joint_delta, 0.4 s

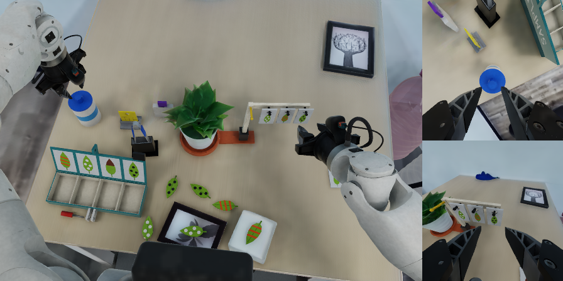R joints -86 -21 73 -124 80 34 -22, 465 -214 182, 74 30 -60, 33 -94 -6, 45. L joints -12 -47 37 -48 -16 -30 -70, 526 414 152, 1 0 -100, -87 49 -1, 37. Camera 20 -25 988, 43 6 -90, 13 -99 0

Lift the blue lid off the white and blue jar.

R500500500500500500500499 L508498503500504498510501
